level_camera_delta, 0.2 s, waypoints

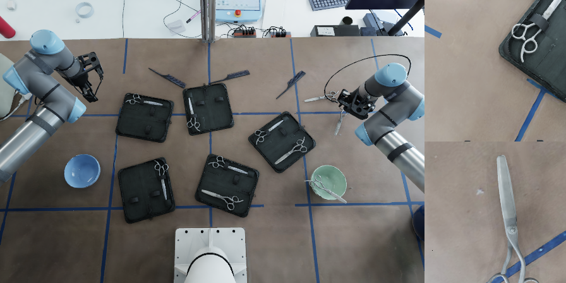R 590 1002 462, 5 100 8, -84 0 55, 56. L -479 930 492, 0 100 0, 46 0 -89, 72. Camera 1041, 1 96 29, 100 -1 0

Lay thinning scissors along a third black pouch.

R496500501500499500492 L500500500500500500501
